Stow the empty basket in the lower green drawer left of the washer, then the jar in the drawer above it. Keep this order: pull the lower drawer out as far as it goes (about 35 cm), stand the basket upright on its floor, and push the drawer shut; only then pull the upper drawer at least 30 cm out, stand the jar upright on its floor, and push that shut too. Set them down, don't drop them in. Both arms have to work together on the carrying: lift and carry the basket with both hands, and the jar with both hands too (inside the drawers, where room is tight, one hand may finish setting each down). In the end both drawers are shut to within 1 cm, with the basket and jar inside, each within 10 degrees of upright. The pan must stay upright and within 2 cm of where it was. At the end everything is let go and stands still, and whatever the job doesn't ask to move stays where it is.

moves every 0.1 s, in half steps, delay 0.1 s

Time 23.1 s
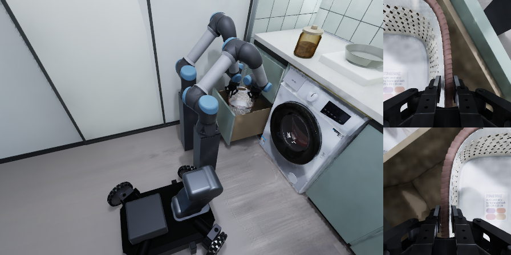C544 R643776613505600493403507524014 L589776630480594474403485520016

R501722496 L501724498
R501718496 L501720498
R501690496 L501692498
R501662496 L501664498
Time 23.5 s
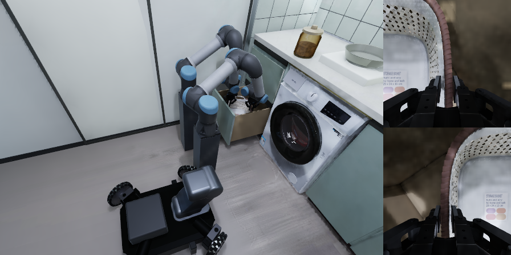C544 R643802613505600493403507524014 L589802630480594474403485520016

R501616496 L499618497
R501580496 L499582497
R501552496 L501554498
R501536496 L501536498
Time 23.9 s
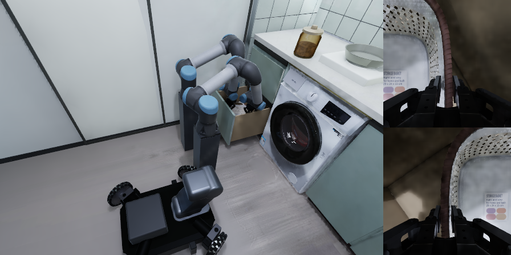C544 R643816613505600493403507524014 L589816630480594474403485520016

R503522497 L501524498
R503514497 L501516498
R503508497 L501510498
R503504497 L501506498
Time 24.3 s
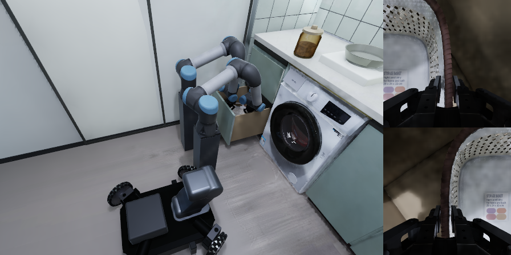C544 R643818613505600493403507524014 L589818629480594474403485520016

R503502497 L501504498
R503500497 L501504498
hold
hold
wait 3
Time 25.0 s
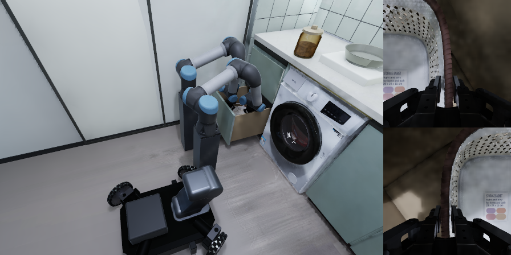C544 R643819613505600493403507524014 L589819629480594474403485520016

R500498500500500500518 L497498501499500502516
R500498500500500500518 L497498501499500502516
R500474500500500500518 L497476501499500502516
R500450500500500500518 L497454501500500500516
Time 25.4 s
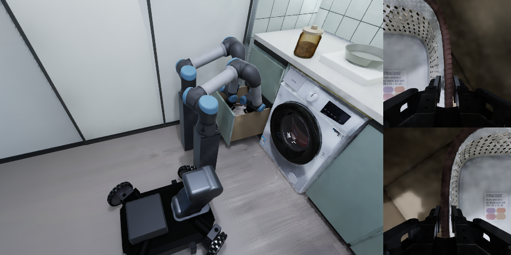C544 R643819613505600493403507524022 L589819629479594474403485520017

R496400494500492500511 L503408505501498496515
R490356491499484502500 L512366508501498490500
R480320483499472502500 L522330516502496482500
R474296477501462504500 L531306521502494473500
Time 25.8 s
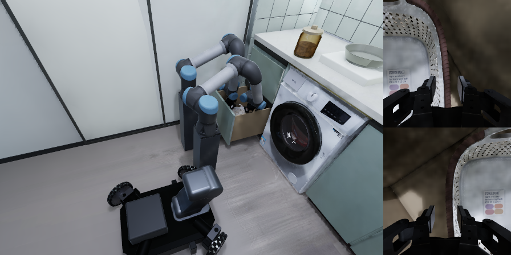C544 R643807612506600494402507520032 L589808629481595474403486520032

R468282471501454504500 L536292524503494465500
R464276467501450504500 L541284528502492461500
R452276461501442504500 L545282531504490455500
R441278456499434504500 L545280536505488451500
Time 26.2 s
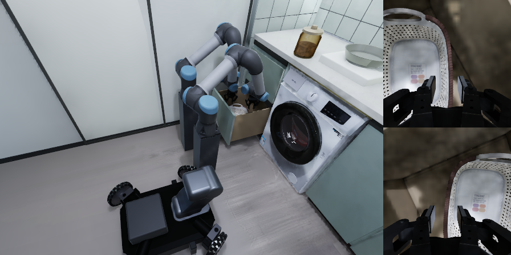C544 R641781609505600495400506501032 L593784632495597475401499517032

R410304441497418503505 L546280540507484446508
R382330430496404501505 L547280545508480442508
R348380419492392498510 L548282551510476436514
R325422412491382495510 L549282556511472432514
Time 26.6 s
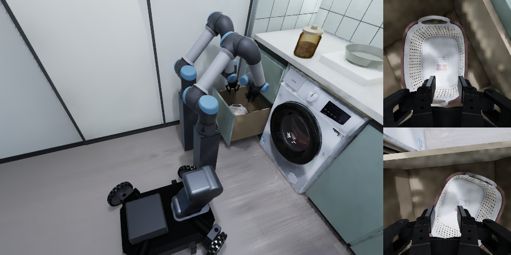C544 R630759602506600496406505467037 L599759637517596478403520511035

R307460408490378492510 L550282560511468426517
R297486407489374490510 L550282565513466422513
R291502405489374490511 L554284568514464418517
R287510404489372490510 L557286569516462417514
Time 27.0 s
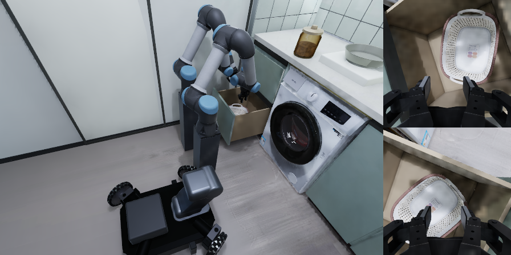C544 R608755591512599496434505425046 L606735644548587487412548500049

R287514404489372490511 L566292570517460415515
R288516402489372490510 L574298570519460416511
R296524404488374486510 L589306569520460414509
R306530405488374484510 L600316568521460416506
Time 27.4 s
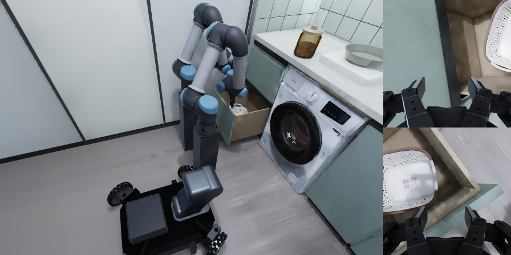C544 R583757580518598500481503402057 L615711652575566503434575492061

R379556431493394477507 L612332564522460419500
R450582454497414472507 L621346560523460421500
R507586477502444473500 L608372550519466435500
R540582492504466476500 L592396540516472444500
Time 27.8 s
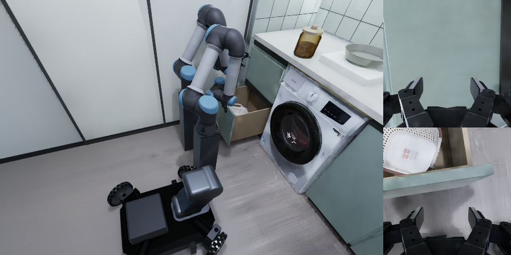C544 R571764573527596507524500403064 L628692660590537522464593491065

R537558497503482484500 L563428527510482461500
R527538500501492490500 L539454517507488477500
R515520501501496496500 L520474509504494487500
R504510499 L509484505502496492500
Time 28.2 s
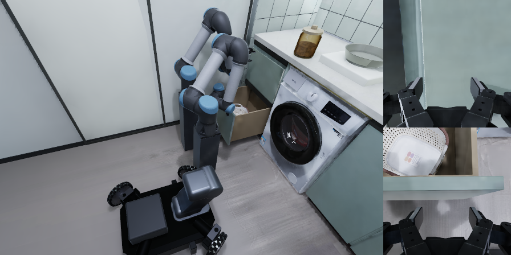C544 R576771573532594510531500405064 L636684663593523530478597493065

R501506498 L503490503
R498502499 L501492503
L500494500
L500496500
